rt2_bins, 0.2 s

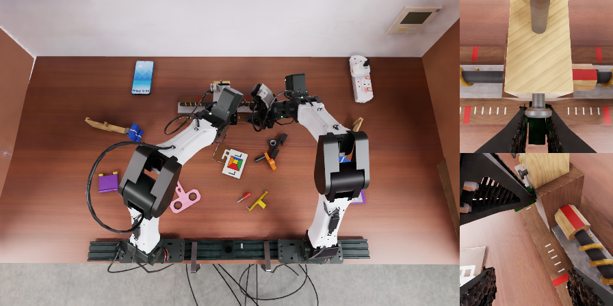R 450 -65 96, 18 80 -57, 90 -37 -23, 51. L 469 33 88, 64 -1 -77, 1 -100 1, 11. Camera 38 5 903, 31 0 -95, 0 -100 0

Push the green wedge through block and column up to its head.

0 128 128 128 128 128 128 107 131 127 128 127 120 133 255
